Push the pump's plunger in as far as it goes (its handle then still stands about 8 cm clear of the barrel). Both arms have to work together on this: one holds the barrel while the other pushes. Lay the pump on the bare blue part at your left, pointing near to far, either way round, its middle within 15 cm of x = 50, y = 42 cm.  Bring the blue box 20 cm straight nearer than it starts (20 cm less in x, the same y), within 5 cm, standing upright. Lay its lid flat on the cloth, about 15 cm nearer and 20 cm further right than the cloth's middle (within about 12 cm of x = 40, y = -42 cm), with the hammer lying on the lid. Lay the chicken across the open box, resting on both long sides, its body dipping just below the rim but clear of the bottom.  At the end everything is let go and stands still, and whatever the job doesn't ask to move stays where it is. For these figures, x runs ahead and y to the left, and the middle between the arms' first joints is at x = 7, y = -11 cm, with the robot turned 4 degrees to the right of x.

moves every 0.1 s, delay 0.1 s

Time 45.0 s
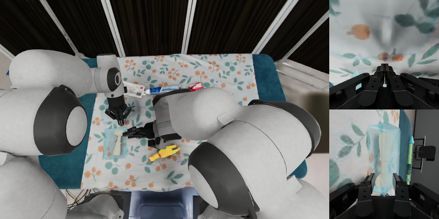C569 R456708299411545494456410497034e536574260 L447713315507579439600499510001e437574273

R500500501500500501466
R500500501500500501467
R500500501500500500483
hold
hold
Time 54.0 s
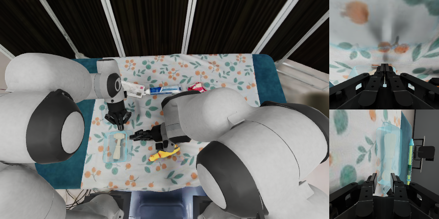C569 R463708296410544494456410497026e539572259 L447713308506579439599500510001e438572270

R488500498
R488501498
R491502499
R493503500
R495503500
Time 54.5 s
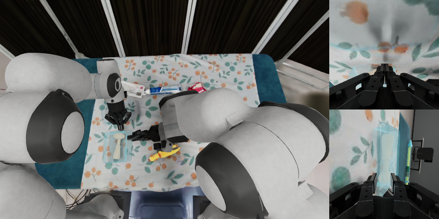C569 R461707295410543493457410496026e538572259 L447713308506579439600500510001e438572270

R496504500
R496504500
R496503501
R497503501
R498501501
hold
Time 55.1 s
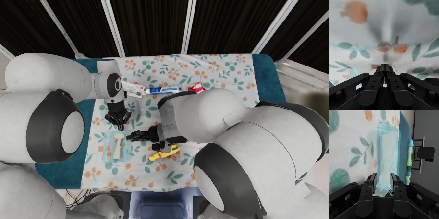C569 R460708295410544494456410497026e538572259 L447713308506579439600500510001e438572270

hold
hold
hold
hold
R501497501500500500485
R501494501500500500485
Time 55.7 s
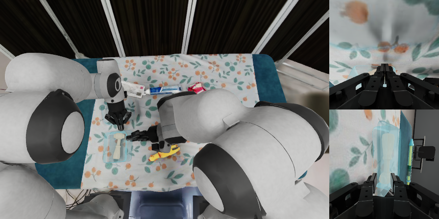C569 R460708295410544494456410497026e537572259 L447713308506579439600500510001e438572270

R501487501500500500475
R501480500500500500488
R504469500500500500489
R507460498500500500492
R514452496500499499493
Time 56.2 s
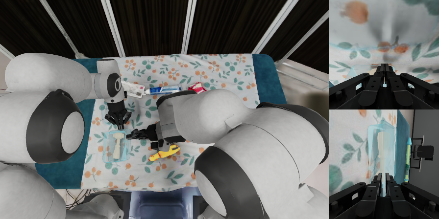C569 R458705297410543495457410497006e538570257 L447713308506579439600500510001e438572270

R521448493500499499495
R523458491
R535467491
R545476491
R554484492
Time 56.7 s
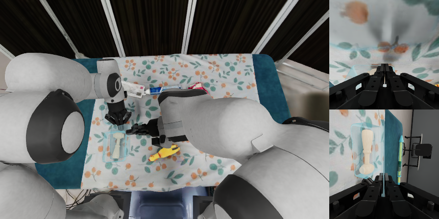C569 R462692299410543496457410497002e543563247 L447713308506579439600500510001e438572270

R557487492
R557489491498498502497
R555489490498497502497
R553489490499497503497
R552489490499497503497
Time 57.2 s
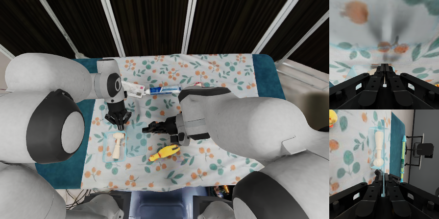C569 R480691301410544496456410498002e549561245 L447713308506579439600500510001e438572270

R551489490500497503497 L499489502
R551489489500497502497 L499477504
R550489489501497502497 L498464504
R550488489501497502497 L497453504
R549488489501497503497 L495455494508500501535
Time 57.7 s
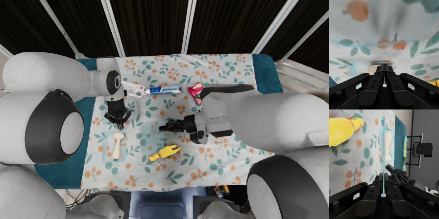C569 R498692303410543496457410500002e555561246 L448710309506577437600500510001e438570268

R549488489501497503497 L494461484515500502535
R549489489501496503497 L491473468521501503533
R548490490501496503497 L489484453525501504522
R547490492501496503497 L488490443527502505511
R547491493500496503497 L488493439528502505500
